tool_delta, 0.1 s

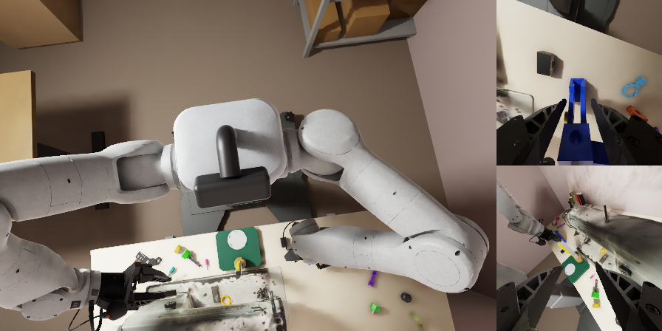R -219 786 -199, 79 60 -14, -45 41 -79, 60. L 194 1013 -139, 13 96 -25, 91 -2 41, 47. Camera 1047, 0 99 16, 100 0 0

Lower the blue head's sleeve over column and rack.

R500500500500500500499 L502500511500500500501
